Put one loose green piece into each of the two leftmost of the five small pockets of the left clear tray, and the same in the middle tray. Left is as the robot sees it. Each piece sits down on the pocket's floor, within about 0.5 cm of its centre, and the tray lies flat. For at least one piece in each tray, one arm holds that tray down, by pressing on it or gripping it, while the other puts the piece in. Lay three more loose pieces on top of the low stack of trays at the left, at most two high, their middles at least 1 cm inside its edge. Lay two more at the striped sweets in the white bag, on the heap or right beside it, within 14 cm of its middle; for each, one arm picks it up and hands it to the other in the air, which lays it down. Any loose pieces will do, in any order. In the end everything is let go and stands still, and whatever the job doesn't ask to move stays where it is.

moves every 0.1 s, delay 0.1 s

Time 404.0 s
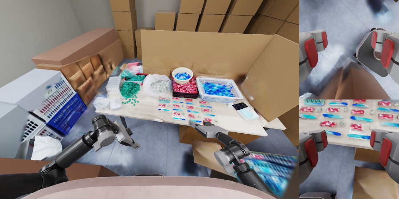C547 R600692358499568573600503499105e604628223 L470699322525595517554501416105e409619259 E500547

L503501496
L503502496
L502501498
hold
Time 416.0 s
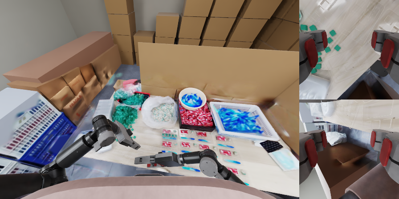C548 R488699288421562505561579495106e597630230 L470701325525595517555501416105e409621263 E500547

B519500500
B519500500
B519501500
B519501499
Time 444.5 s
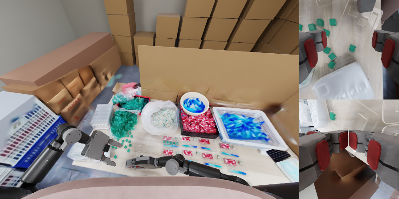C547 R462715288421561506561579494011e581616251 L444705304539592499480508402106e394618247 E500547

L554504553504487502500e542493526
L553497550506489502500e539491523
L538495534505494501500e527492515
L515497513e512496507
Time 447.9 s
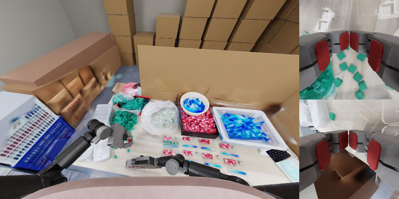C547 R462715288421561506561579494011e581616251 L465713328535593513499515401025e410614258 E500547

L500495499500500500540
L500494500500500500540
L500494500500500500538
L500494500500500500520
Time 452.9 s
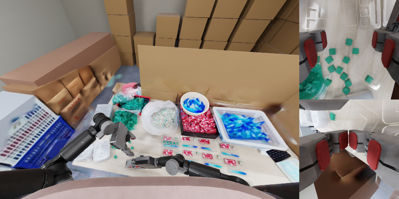C547 R462715288421561506561579494011e581616251 L470706318530595500496501400106e414610264 E500547

hold
L500504500500501500460
L499507500500502500460
L499508500500503500480
L499509500500503500480
L499509501500503500500
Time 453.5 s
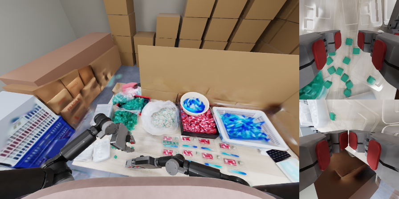C547 R462715288421561506561579494011e581616251 L469709318530595499493501400044e414610265 E500547

L499508500500503500500
L499508500500502500507
L499508500
L500508500
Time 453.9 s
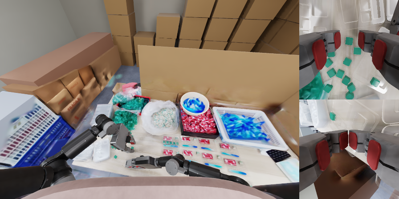C547 R462715288421561506561579494011e581616251 L469713318530595498489501401044e413609266 E500547

L500508500
L500508500500501500506e496498504
L500508500e496498504
L498506500500500501492
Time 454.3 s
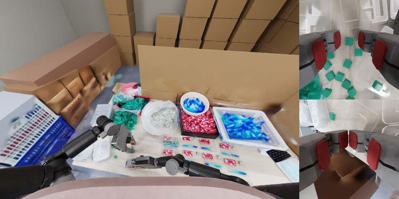C547 R462715288421561506561579494011e581616251 L469716318530595497489501401045e413608267 E500547

L499504500500500500495
L500503500500500500505
L500503500500500500495
L500502500
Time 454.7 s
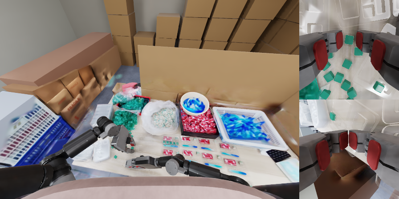C547 R462715288421561506561579494011e581616251 L469718318530595497489501401032e413608268 E500547

L500501500
L500501500500500500496
hold
hold
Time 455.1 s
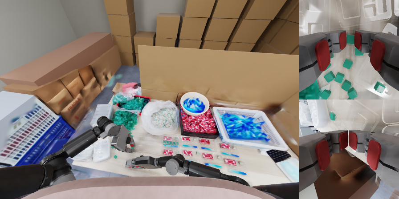C547 R462715288421561506561579494011e581616251 L469718318530595497489501401025e413608268 E500547

L500501500500500500496
L501501500500500500493
L500501499
L500500499
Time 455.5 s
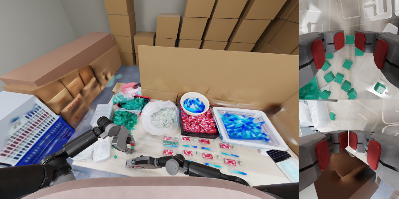C547 R462715288421561506561579494011e581616251 L469719318530595497489501401018e413608268 E500547

L500499500
L500498500
L500498500
L501493500
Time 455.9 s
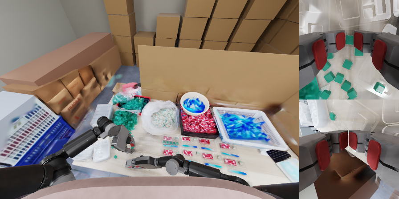C547 R462715288421561506561579494011e581616251 L469718318530595497489501401019e413608268 E500547

L501487500
L501483500
L500481501e494500502
L500484501e495499503
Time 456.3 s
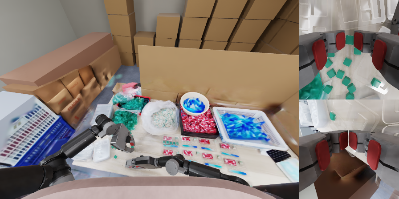C547 R462715288421561506561579494011e581616251 L469712318530595497489501401019e412609267 E500547

L499487500
L501493500
hold
hold
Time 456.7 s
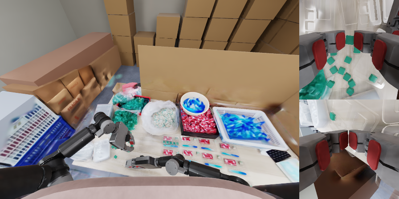C547 R462715288421561506561579494011e581616251 L469708318530595498489501401019e410609267 E500547

hold
L492503495500503500500e494502499
L473509482500511501500e478507493
L453515465500520501500e461510487
L444515454500525501500e452510482
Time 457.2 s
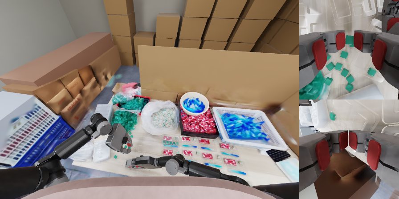C547 R462715288421561506561579494011e581616251 L461710313529596494477501403019e404610265 E500547

L449510453499524500500e455506482
L466505466499517500500e470502488
L486502486500506500500e488501495
L498501497
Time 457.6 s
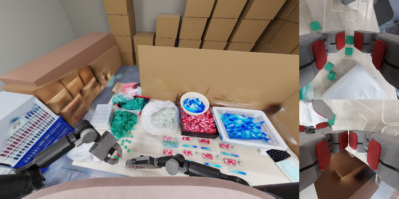C547 R462715288421561506561579494011e581616251 L444714297525596486450500413019e389612259 E500547

hold
hold
hold
L501501500e502499502
L503502500e504499503
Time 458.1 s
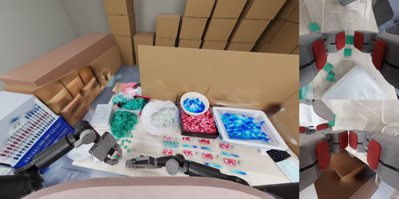C547 R462715288421561506561579494011e581616251 L444714297526596486450501413019e389613259 E500547

L503502501e504499503
L502501501e503499503
hold
hold
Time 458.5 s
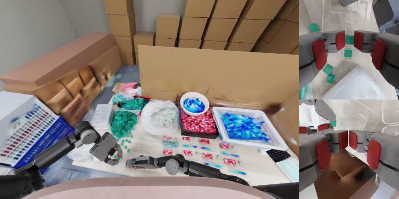C547 R462715288421561506561579494011e580616251 L445715296526596486450500413019e389613259 E500547

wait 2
L500502500
R500501500 L501504501
L500504501
L500503500
Re503499506 L500502500500500500512
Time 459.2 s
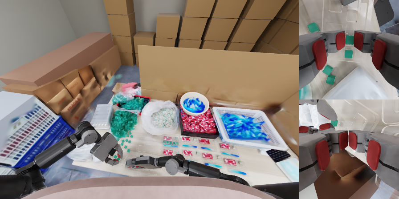C547 R462715288421561506561579494011e580615251 L445716297526596486450500413019e389613259 E500547

Re503499506 L500501500500500500512
R501502500 L500500500500500500511
L500499500500500500508
L500497500
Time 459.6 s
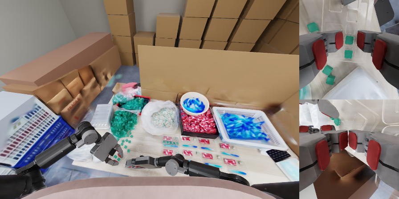C547 R461715288421562506561579495011e581615252 L445716297526596486450500413034e390613259 E500547

L500495500
L500492500500500500540
L500490500500500500540
R500496500 L500488500500500500540
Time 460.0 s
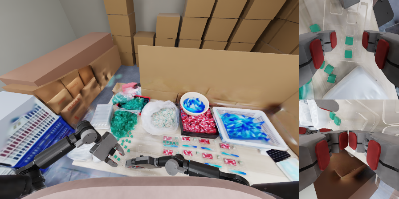C547 R461715288421562506561579495011e581615252 L445714297526596486450501413071e389613259 E500547

R500493500 L500487501500500500530
R500488499 L500486501500500500512
R499483499 L500486501
R499483499 L501489500
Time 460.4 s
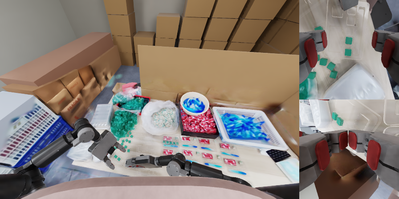C547 R462712289422562506562578495011e583617249 L445708297526595485450500413106e389612260 E500547

R498482498 L501491500
R498489497e500502491 L500495500
R497496497e498501495
R496497497
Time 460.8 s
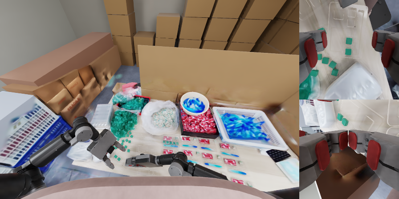C547 R463707289422562506562578495011e584618245 L445705297526596486450501413106e388612260 E500547

R497498498
R497498498
R497498497
R498498498
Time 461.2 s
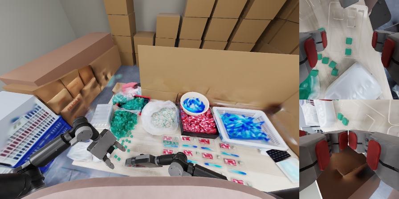C547 R462707288422562506562578495011e584618245 L445705297526596486450501413106e388612260 E500547

hold
hold
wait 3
L502500502e502499503
L506502507499498499500e503497507
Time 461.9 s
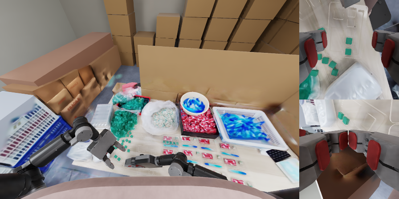C547 R462707288422562505562579495011e584618245 L445705297526596486450500413106e389611261 E500547

L512505513498496497500e505494512
L518506520498494496500e507491517
L521505526497491495500e509488520
L522503531497489495500e510486522
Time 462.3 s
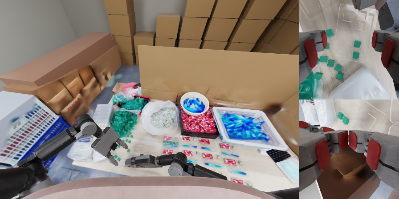C547 R462707288422562505562579495011e584618245 L451707303531594485457500410106e391608266 E500547

L519503533498488495500e510485521
L519502536498487494500e510484520
L516500536499487495500e510483520
L513498535499487496500e509483518
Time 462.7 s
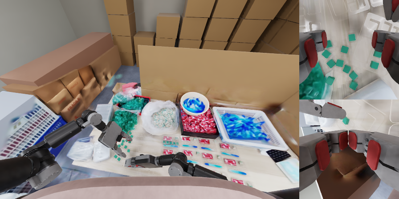C547 R462707288422562506562579495011e584618245 L460708318542590489474500403106e395602275 E500547

L509497531499489497500e509485515
L507497525500491497500e507488511
L504498514500495498500e502494505
L500499505e501497502
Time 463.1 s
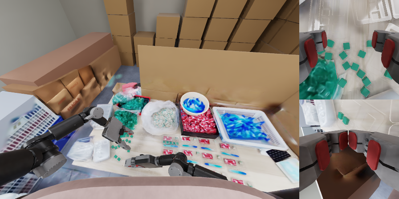C547 R462707288422562505562579495011e584618245 L463708329547588495489500401106e398597281 E500547

hold
hold
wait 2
L500504500500499500460
L500507500500498500460
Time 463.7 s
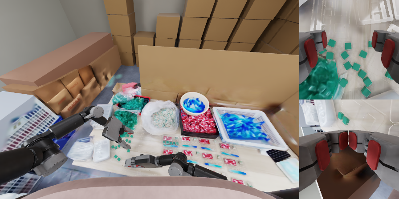C547 R462707288422562506562579495011e584618245 L463708330548588495490500400087e398596281 E500547

L500507500500498500474
L499507500500498500481
L499508500500498500517
L499508500
